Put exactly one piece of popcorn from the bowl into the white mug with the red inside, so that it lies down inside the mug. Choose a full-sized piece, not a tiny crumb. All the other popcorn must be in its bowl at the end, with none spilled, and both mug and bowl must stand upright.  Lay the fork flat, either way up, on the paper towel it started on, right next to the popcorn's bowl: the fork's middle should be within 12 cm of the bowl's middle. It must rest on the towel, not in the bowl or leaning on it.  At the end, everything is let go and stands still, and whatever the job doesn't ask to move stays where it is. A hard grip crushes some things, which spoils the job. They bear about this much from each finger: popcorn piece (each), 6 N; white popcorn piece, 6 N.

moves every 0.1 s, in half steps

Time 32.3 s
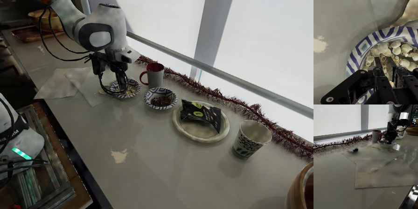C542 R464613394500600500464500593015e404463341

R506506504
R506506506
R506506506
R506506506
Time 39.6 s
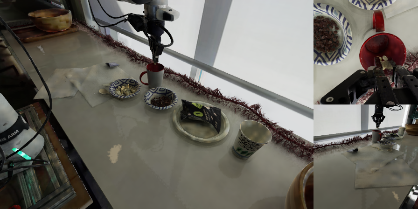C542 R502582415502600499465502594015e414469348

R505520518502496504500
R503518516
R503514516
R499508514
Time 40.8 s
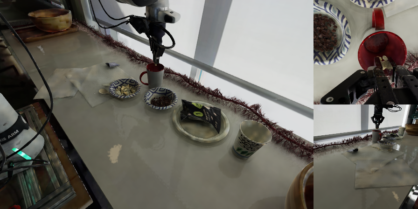C542 R503584416501600499464502593015e416470350

R497504508
R498504506
R498504504
R498502504
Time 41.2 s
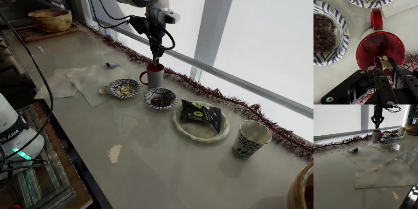C542 R503585417500600500464500593015e416470350

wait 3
R498516502
R496532500
R496546500
R498556500
R498556502
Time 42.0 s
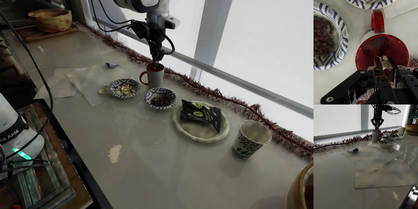C542 R502590417498600499464501593015e418472352

R498552500
R496542500
R496528500
R496520498
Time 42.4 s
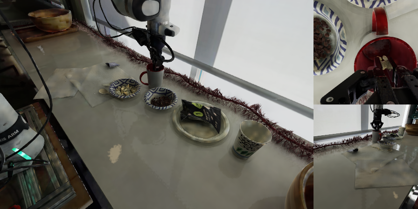C542 R503596417498600498464501593015e420473354

R496518498
R496520498
R494522498
R494524498
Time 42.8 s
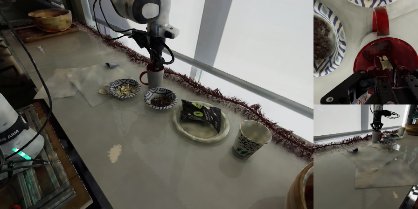C542 R503598417498600498464501593015e421474354

R494520498
R494514498
R496510498
R496506498
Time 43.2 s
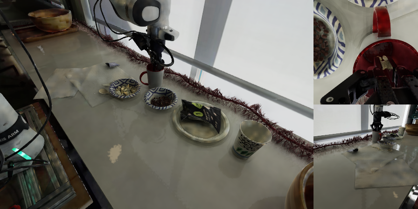C542 R503600417498600498464501593015e422475355

R496504498
R494504498
R494504498
R494502496
R494500496
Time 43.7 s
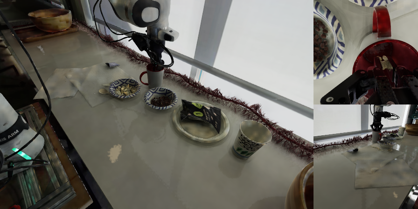C542 R503601417499600499464501593015e422475355

R494500496
R494500496
R494500496
R494500496
R494500496
R494498496
R494496496
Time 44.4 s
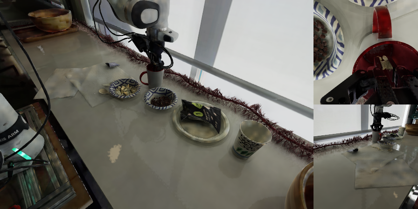C542 R503602417500600499464500593015e422475355

R496494496
R496492496
R496492496
R496492496
R496492496
R496492496
R496492498
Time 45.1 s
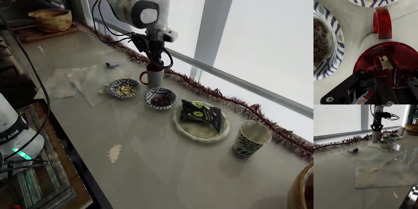C542 R502601417500600500464500593015e421474355

R496494498
hold
hold
hold
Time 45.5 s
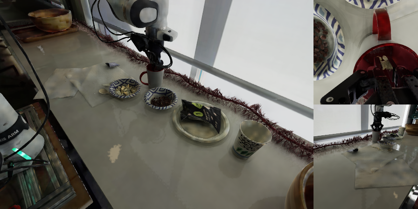C542 R502601417500600500464500593015e421474354

R502500500500500500508
R502500500500500500508
R502500500500500500505
hold
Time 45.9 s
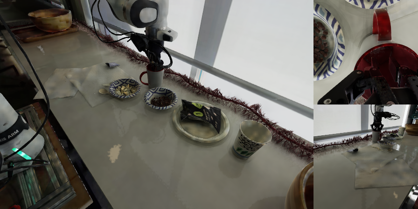C542 R502601417500600500464500593023e421474354

hold
hold
hold
hold
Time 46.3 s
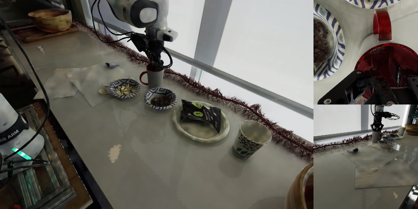C542 R502601417500600500464500593023e421474354

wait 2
R500478502
R500456500
R500424500
R498400498
R496386496498500502540
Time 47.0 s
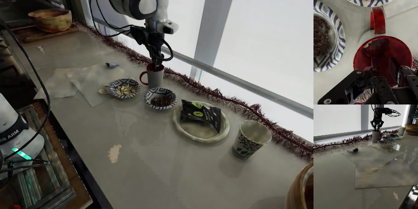C542 R502594418501600501464499593023e418472352

R498380496496500502540
R498392494496500502540
R500408494494500504540
R500442494494500504540
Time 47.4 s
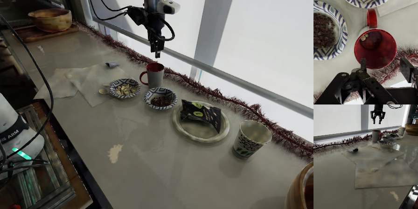C542 R502575418501600502463498593060e413467347

R502472494494500502533
R504492494494500502523
R504502494494500502514
R504502494494500502500
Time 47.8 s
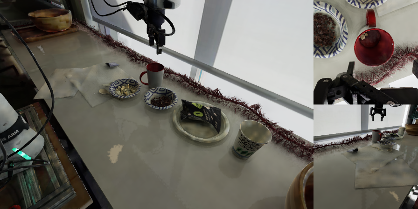C542 R502573418501600503463498593088e412467346

R504502494494502502500
R504502494494502502500
R504502494494500502500
R504502494494500502500
R504502494494500502500
R504502494494500502500
R504502494494500502500
R506502496494500502500
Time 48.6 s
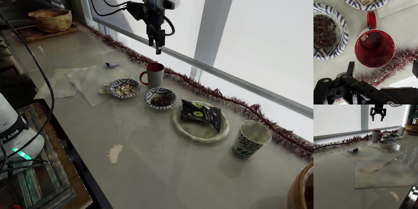C542 R501573417500600502463498593088e412467346

R508500497
R510502499
R510502501
R510504501
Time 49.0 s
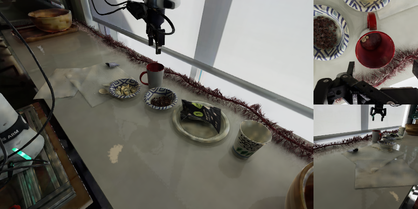C542 R501572417499600501463499593088e412467346

R510504501
R510504501
R510504501
R510504501
R508502499
R506502500
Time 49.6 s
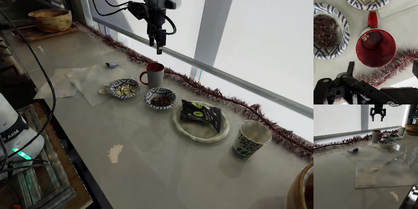C542 R502573417499600500463500593088e413467347

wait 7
R496498500
R496498500
R496498500
R496498500
R496498500
hold
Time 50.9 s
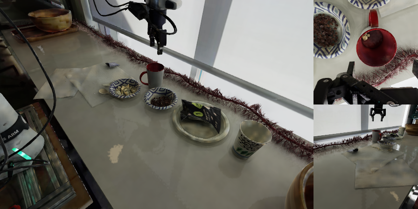C542 R502573417500600500463500593088e413468347

hold
hold
hold
hold
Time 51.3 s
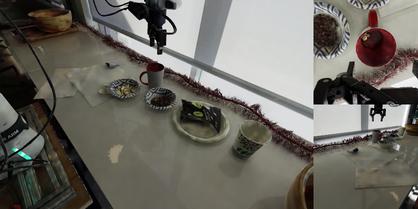C542 R502573417500600500463500593088e413468347

done
